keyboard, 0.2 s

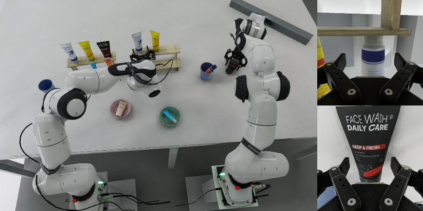R 450 1124 833, -22 91 -34, 82 -1 -57, 78. L -133 992 884, -27 6 96, -96 1 -28, 84. Camera 1143, -2 89 45, 100 2 0

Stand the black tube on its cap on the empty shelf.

R> f2 L> d5 s17 x1
